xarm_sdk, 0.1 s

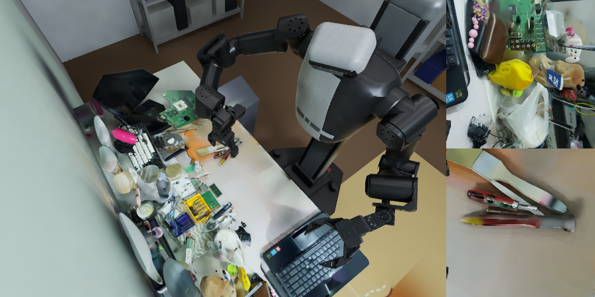R 370 -189 93, 0 -1 -100, -31 95 -1, 92. L 380 337 194, 78 -22 -58, -27 -96 0, 92. Camera 701 301 1085, -30 -43 -85, -82 57 0
right.set_servo_cartesian([369.6, -188.7, 92.6, -179.7, 0.1, -161.8])
right.set_gripper_position(850)
left.set_servo_cartesian([380.3, 337.0, 193.9, -180.0, -54.5, -15.8])
left.set_gripper_position(850)

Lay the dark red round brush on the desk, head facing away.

right.set_servo_cartesian([368.9, -188.4, 90.7, -179.7, 0.0, -161.7])
right.set_gripper_position(750)
